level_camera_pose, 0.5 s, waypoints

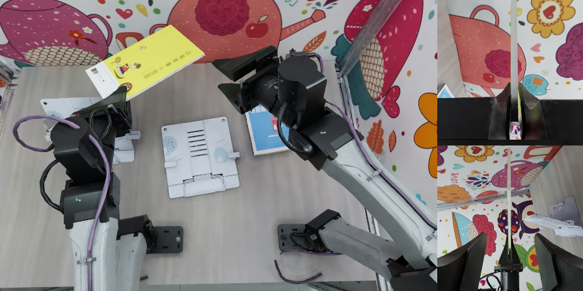R 6 490 340, -57 28 77, 16 96 -23, 60. L -213 517 314, -13 24 96, -16 -96 22, 6. Camera 810, -1 94 35, 100 1 0
R502622335443528577516596477060 L447629328487524596484404522006

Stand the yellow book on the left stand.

R488628354443528578516596478060 L447629328487524596484404522000
